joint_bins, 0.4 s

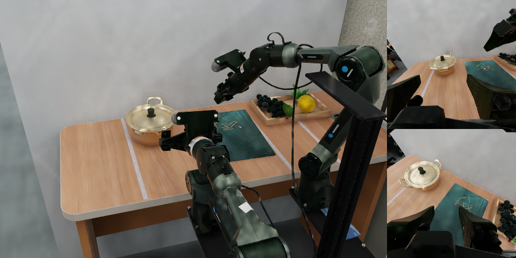R joints 27 74 -51 -1 35 -3, 303 5 173, 55 30 -78, 51 -86 2, 51. L joints 1 1 -1 6 21 -1, 176 167 149, 96 8 -26, 5 -99 -11, 100. Camera -690 379 734, 81 -23 -54, -27 -96 0

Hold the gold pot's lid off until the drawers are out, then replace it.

140 162 93 129 139 130 127 128 128 128 128 128 128 255
